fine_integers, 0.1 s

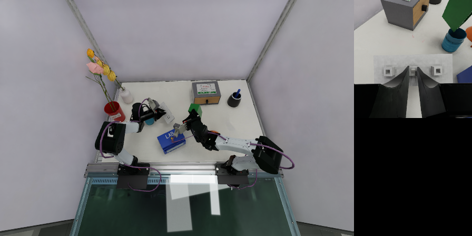R 296 -68 226, 92 34 -18, -13 -17 -98, 3. L 359 120 126, 51 -84 -18, -85 -52 0, 16. Camera -170 0 962, 50 3 -87, 0 -100 -3
29592,-6783,22616,-15823,9703,-9541,322,35894,11994,12635,17653,-9959,14735,1594

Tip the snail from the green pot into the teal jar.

29503,-7022,22347,-15845,9695,-9812,0,35911,12010,12613,17655,-9956,14735,0
